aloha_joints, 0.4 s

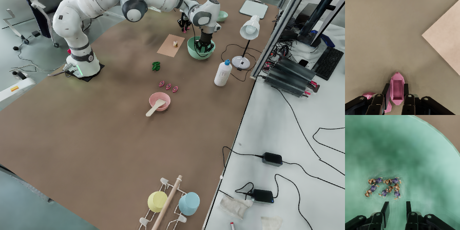R joints 33 63 14 -56 -15 118 -55, 591 -14 46, 0 -1 -100, 97 23 0, 31. L joints -33 17 -6 -148 9 164 -11, 334 241 17, 0 0 -100, -59 -80 0, 25. Camera 861 -1142 883, -21 53 -82, 89 45 6
[-0.582, 0.291, -0.113, -2.580, 0.153, 2.855, -0.191, 0.28, 0.581, 1.094, 0.248, -0.985, -0.259, 2.051, -0.967, 0.35]

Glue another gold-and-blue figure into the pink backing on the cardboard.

[-0.555, 0.219, -0.173, -2.571, 0.125, 2.773, -0.073, 0.00, 0.581, 1.094, 0.248, -0.985, -0.259, 2.051, -0.967, 0.35]
